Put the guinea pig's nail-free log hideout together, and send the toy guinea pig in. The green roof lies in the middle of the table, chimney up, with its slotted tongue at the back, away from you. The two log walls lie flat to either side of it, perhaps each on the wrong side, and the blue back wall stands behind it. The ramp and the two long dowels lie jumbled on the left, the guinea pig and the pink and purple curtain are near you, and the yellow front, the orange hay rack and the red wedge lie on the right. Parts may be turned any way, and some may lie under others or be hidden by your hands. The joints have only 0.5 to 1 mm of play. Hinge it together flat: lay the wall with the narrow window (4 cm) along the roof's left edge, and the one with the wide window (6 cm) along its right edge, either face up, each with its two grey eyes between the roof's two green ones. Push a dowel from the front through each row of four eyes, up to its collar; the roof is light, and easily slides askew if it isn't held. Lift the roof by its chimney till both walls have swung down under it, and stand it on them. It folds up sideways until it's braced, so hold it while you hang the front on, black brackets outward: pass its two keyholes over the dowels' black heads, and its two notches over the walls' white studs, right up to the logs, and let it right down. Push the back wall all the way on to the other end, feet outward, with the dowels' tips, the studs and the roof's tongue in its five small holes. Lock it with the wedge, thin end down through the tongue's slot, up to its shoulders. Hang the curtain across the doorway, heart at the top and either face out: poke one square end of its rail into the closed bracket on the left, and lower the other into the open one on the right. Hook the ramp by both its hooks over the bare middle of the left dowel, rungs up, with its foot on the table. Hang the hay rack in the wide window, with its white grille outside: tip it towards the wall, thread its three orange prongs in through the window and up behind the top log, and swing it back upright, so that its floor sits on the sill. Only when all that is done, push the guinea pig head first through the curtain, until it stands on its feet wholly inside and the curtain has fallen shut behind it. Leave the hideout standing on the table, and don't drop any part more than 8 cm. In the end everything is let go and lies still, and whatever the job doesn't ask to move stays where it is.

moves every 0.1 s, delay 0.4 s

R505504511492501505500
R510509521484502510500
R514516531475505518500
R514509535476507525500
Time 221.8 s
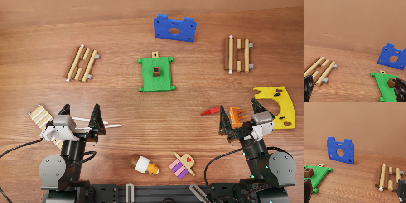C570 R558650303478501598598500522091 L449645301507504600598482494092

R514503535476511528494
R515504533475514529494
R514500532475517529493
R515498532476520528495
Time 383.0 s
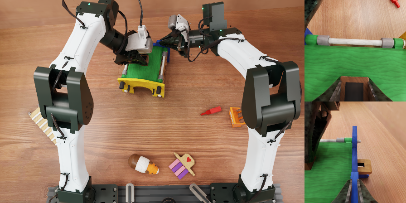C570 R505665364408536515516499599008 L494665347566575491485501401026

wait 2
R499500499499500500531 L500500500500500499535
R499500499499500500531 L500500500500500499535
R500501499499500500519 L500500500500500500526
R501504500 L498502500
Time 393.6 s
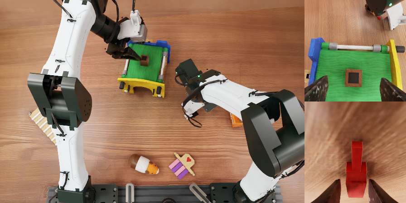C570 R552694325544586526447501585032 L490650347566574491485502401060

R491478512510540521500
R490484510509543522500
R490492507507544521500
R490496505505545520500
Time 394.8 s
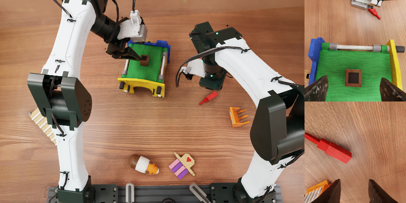C570 R551678330525597500543489590032 L490650347566574491485502401060

R490500500496548512500
R490501499494548511500
R491502498492549510500
R492503497491549509500
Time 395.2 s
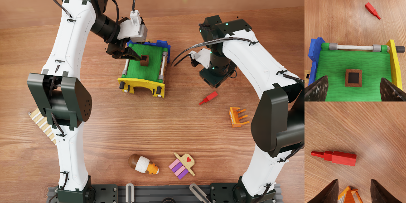C570 R552678331513599491579495561036 L490650347566574491485502401060

R492501498491548509500
R491500499491548508500
R491499499490548508500
R492500499488548508500
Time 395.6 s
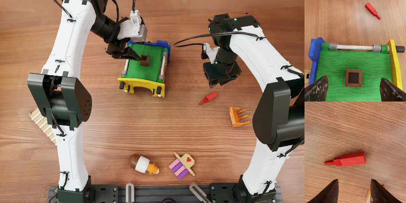C570 R552679330500598481598504520036 L490650347566574491485502401060

R494497497487547508500
R494495495487546507500
R494498492486542507500
R495502488485538506500
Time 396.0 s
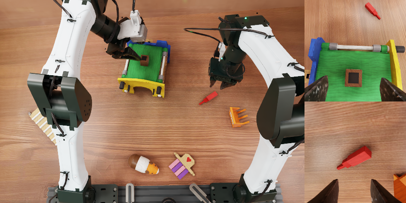C570 R552680329485596477596509474036 L490650347566574491485502401060

R496505488486533506500
R497507489488529505500
R495513493492520504500
R494517495495513503500
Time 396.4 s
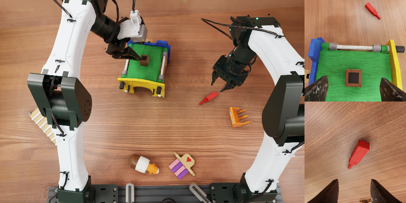C570 R554680328471592475576507435036 L490650347566574491485502401060

R494512497497507503500
R495506496497505503500
R495503497498504503500
R495503497498503503500
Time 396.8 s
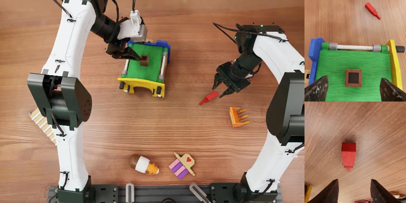C570 R554685325463589474558500418036 L490650347566574491485502401060

R496503496498503503500
R496502497498503503500
R497501497498502502500
R497500499
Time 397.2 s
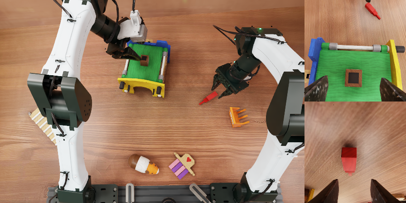C570 R554686325462589474555500417036 L490650347566574491485502401060

R498501499
hold
hold
hold
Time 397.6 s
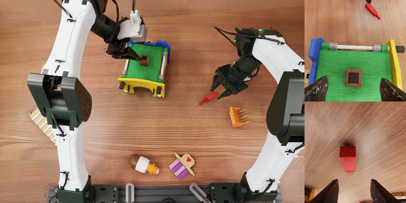C570 R553687324460588474553500415036 L490650347566574491485502401060

hold
R499503501
R499505501
R500509503
R501511503
R501511503500499499500
R501509503
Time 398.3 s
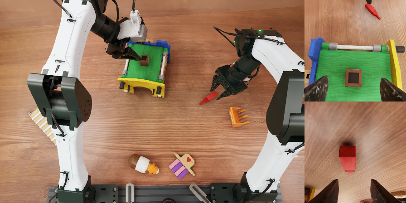C570 R553687324459587474553499415036 L490650347566574491485502401060

R501508503
R501508503
R501508504
R502507503
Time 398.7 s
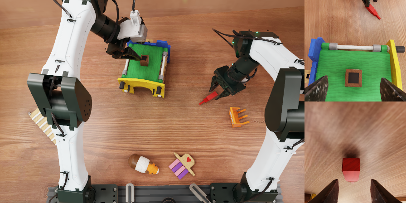C570 R553691325459587474553499415036 L490650347566574491485502401060

R502504502
R501501502
R501500502
R501500502
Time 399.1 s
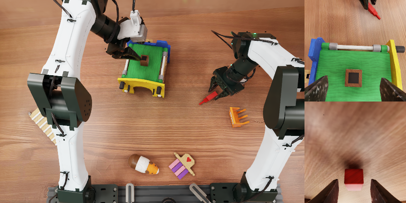C570 R553693326459587473553499415036 L490650347566574491485502401060

R502500502
R502500502
R501500502
hold
hold
R501499502
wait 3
R500499502501500500464
R500499502501500500464
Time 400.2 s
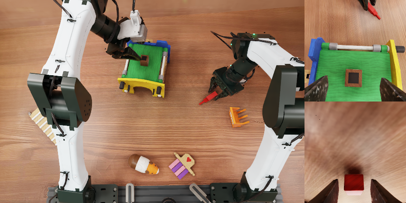C570 R553694326460587473553498415036 L490650347566574491485502401060

R500499501501500500485
R500499501501500500485
R500499501500500500485
hold
hold
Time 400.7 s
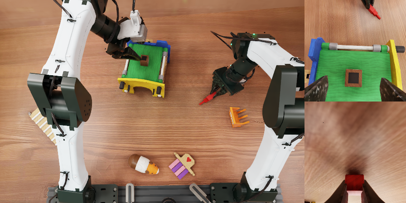C570 R553694326460587473553499415016 L490650347566574491485502401060

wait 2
R497484502502499500490 L487491504500495496500
R495469506505499499490 L474483508500489492500
R487454512508494496490 L455493519499480485500
R479443517512490493490 L442508529497473479500
R470436524518484489490 L456521535495474477500
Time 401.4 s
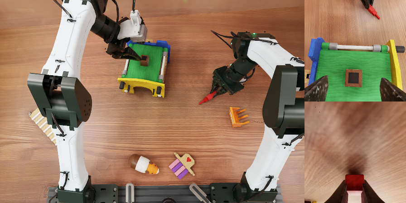C570 R553694327460588474553499415016 L490650347567574491485502401060

R468435526522482486490 L476526537495479478500
R468437526525480483490 L496516522493487484500
R469437526527480481490 L504510505490494489500
R469439526530480480490 L503509500490497493500
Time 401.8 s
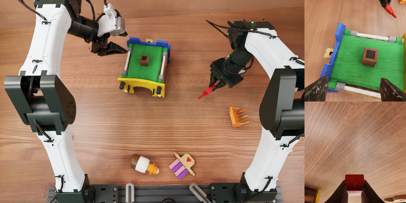C570 R549683331466591476560501420016 L475649355576564510506508401060

R469443527532480479490 L502511501493498496500
R470449526532482478490 L501512501495499497500
R470452526532483478490 L501513501495499498500
R468460528532485478490 L500513501496499499500
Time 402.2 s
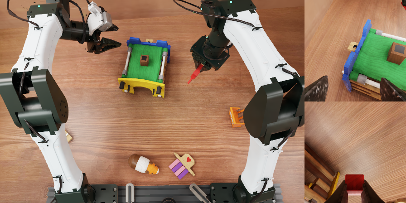C570 R535664341484598495578510438016 L471652362583552521520507402060

R466468529531486477490 L500513501496500500500
R462477531531488477490 L500510500
R459481533533489478490 L499505501
R464492530532493481490 L499498501
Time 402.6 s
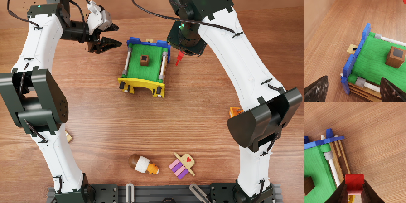C570 R521647349498596529591514460016 L472652362584551520522504402060

R471507524529496481490 L500496501
R490527511517499483490 L500496501
R503530502508501485490 L500496502
R509522497503502489490 L499496502
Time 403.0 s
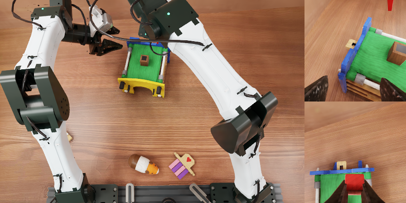C570 R503638361503576565597513480016 L472656362584551519522499402060

R506511497502502494490 L499497501
R502510497502501496490
R500512497
R499515496
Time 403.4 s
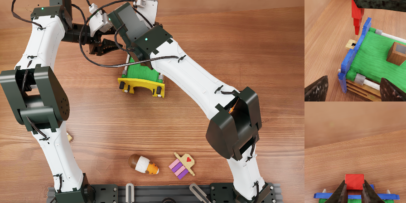C570 R495648367509561578599504485016 L472655362584551519522500402060

R498515497500501498490
R498514496
R499514495498500497490
R500514494498500497490
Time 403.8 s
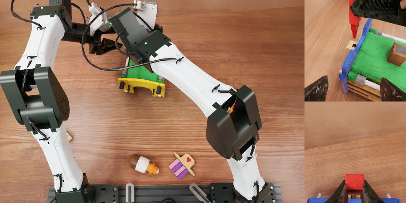C570 R496650369511559580599503484016 L472655363584551519522501402060

R500512494498500497490
R500512494498500497490
R500511494498500497490
R500509495
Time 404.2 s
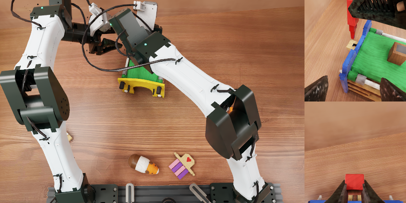C570 R495650369511558581599504484016 L471655363584551519522501402060

R500505497
R501503499
R501502500
R501502500
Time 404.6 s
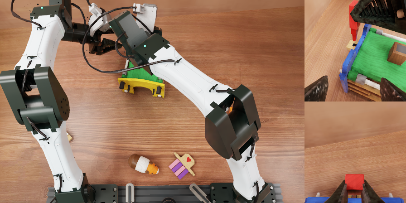C570 R495652368511559580599502484016 L471655363584551519522501402060

hold
hold
hold
R500502500
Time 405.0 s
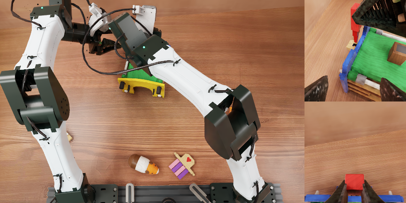C570 R495653368512559580599501484016 L471655363584551519522501402060

R499502500
R498503500
R498503500
R498503500
R498502500500500500490
R498501500
hold
R498498500
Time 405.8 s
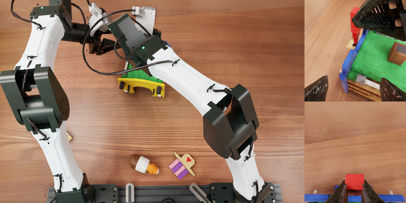C570 R495655368513559579599500484016 L471655363584551519522501402060

R498498500
R498498500
R499498501
R499498501
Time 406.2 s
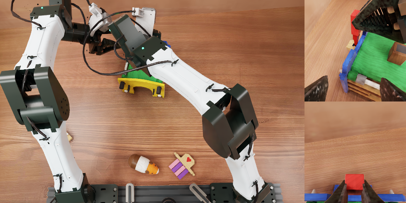C570 R495656368513560579599499484016 L471655363584551519522501402060

R499498501
R499498501
hold
R499498501
R499498501
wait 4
R499499501
R499499501
R499499501
R499499501
hold
hold
hold
R500498500
R500498501
hold
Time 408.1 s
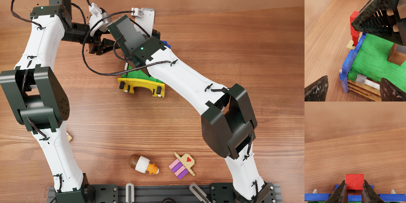C570 R495656368513560579599499484016 L471655363584551519522501402060

hold
hold
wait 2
R500501500
R500502500
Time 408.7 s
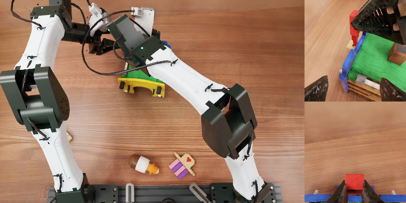C570 R494655368513559580599500484016 L471655363584551519522501402060

R500503499
R501503499499500499490
R501504499
R501504499
R501504499
R501504499
R501505499
R500507500
R500506499
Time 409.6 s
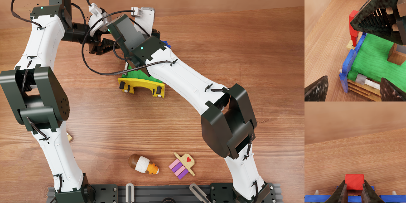C570 R494655368513559580599500484016 L471655363584551519522501402060

R500506499
R501504499
R501504499
R501504499
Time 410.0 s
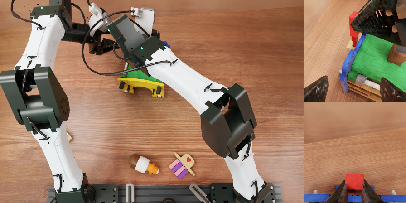C570 R494656368513559579599500484016 L471655363584551519522501402060

R501504499
R501504499
R501504499
R501505499
R501504499
R501503499
R501502499
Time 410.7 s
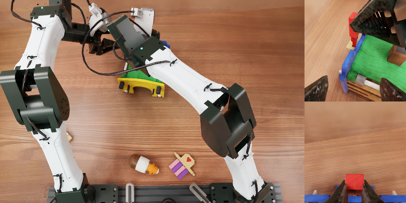C570 R494656368513559579599500484016 L471655363584551519522501402060

hold
hold
hold
hold
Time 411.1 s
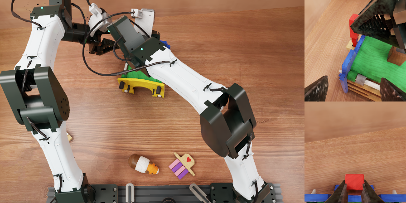C570 R494657368513560579599499484016 L471655363584551519522501402060

R500498500
R500496501
R500501501501500501490
R499503501
R500506500
R500506500
R500507500501500500490
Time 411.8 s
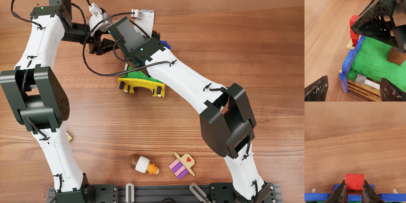C570 R494657368513560579599499484016 L471655363584551519522501402060

R500505500
R501505500
R501503500
R501502500
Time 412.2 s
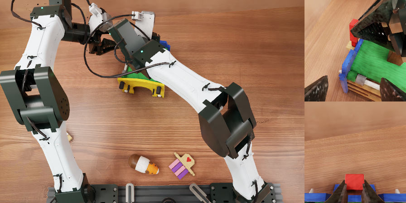C570 R494660368513559580599500484016 L471655363584551519522501402060

R501502500
R501502500
R501502500
R501502500
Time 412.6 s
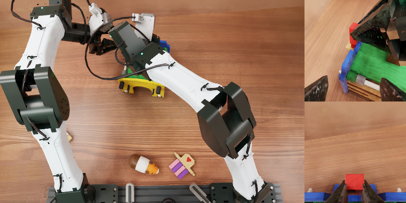C570 R494661368513558580599500484016 L471655363584551519522501402060

R501502500
R501502500
hold
R501502500
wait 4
R500502499500500500517 L486496487493493502500
R500501499500500500517 L472493474486486505500
R500496496499500500513 L460496468478478508500
R498485495 L451502469473472510500
R499472488 L451513471469469511500
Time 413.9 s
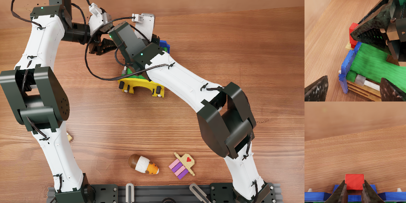C570 R494661368513558580599500484017 L471655362584551519522500402060

R498459482503500503500 L454521472465467511500
R506451465502500507500 L455524473465466510500
R516447451501500509500 L455523473465465510500
R523453441499501512500 L455525473465464510506
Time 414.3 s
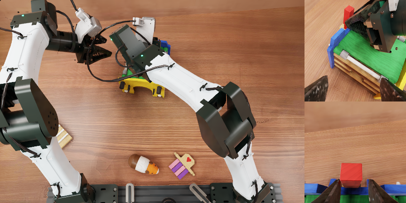C570 R495665366515561578599496485032 L461652351576561523541484410060

R523462438497502514500 L455528473465464510506
R521479436492503516510 L455529472465464510505
R519490436489503518510 L455528470465463511500
R516500436484505521514 L454526469467463512500
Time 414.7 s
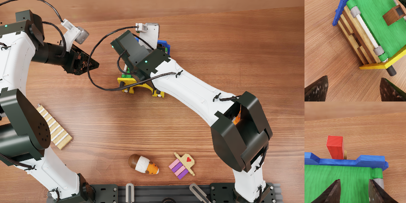C570 R500658354514565574599495486032 L449658342562575521568461438061

R514506435481507523509 L453524468468463513500
R511512437477510525512 L451523466468462514505
R510517437473512526509 L450523465469462514505
R507521439470515525512 L447526461469462515500
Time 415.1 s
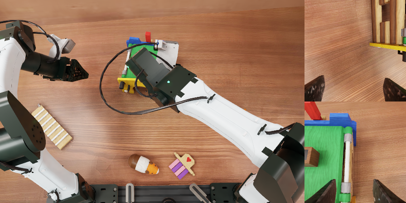C570 R510655332508576565599502485043 L437665333550586512586453480067

R506522441468517524508 L445529457468463515500
R506521444467520523506 L443531455470466515500
R506520444466521521500 L443533455471468514500
R505518443467522519500 L450534457475474511500
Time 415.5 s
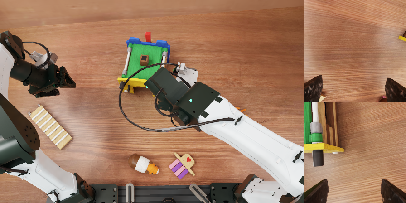C570 R517663310498591541596513474060 L423670323537593501590464525072

R505517443467523518500 L457533460479480509500
R506513447470522515500 L472536472484488506500
R505510451474520513500 L483539483489493504500
R504508459480516511500 L491532490491497502500
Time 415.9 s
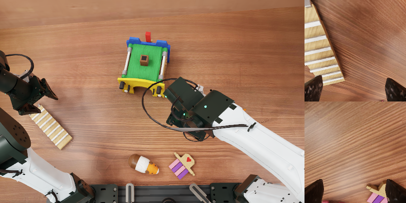C570 R523674291487599507586514450068 L407676311527596489578485561072

R503508465484513509500 L494522490492498501500
R500512480491509507500 L494515492494498501500
R496516493496506505500 L494514493494498501500
R495509500499504504500 L494514493495498501500
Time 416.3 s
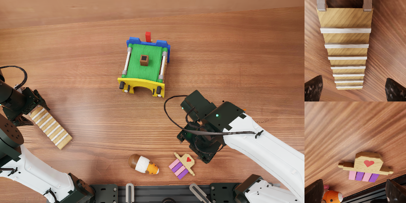C570 R528682274476595479572503431068 L399683304524595482570496571072

R497502501499503502500 L494513494495498501500
R497497502 L495511494495499500500
R496497504 L497507495497499500500
R497497504 L498503498
